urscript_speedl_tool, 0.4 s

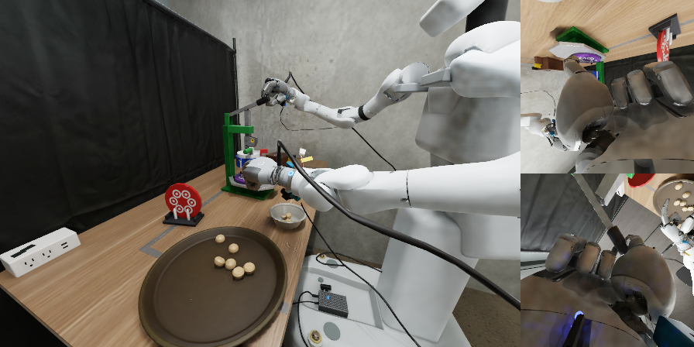R 21 -30 823, -56 56 -61, 49 82 30, 23, tips -19 -140 243, -17 -173 243, -3 -140 142, 17 -141 135, 35 -148 125. L -10 243 603, -20 77 60, -92 -36 15, 94, tips -73 113 223, -75 225 223, -30 149 127, -9 151 124, 10 157 116. Camera 407, 0 34 94, 100 1 0

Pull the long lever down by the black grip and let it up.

speedl(in_tool([0.000, 0.000, 0.000, 0.00, 0.00, 0.00]), a=5) # right
rq_move(255) # right
set_thumb([0.000, 0.000, 0.000]) # right
set_index([0.000, 0.000, 0.000]) # right
set_middle([0.000, 0.000, 0.000]) # right
set_ring([0.000, 0.000, 0.000]) # right
set_little([0.000, 0.000, 0.000]) # right
speedl(in_tool([0.017, 0.013, -0.015, -0.01, -0.02, -0.08]), a=5) # left
rq_move(5) # left
set_thumb([0.000, 0.000, 0.000]) # left
set_index([0.000, 0.000, 0.000]) # left
set_middle([0.000, 0.000, 0.000]) # left
set_ring([0.000, 0.000, 0.000]) # left
set_little([0.000, 0.000, 0.000]) # left
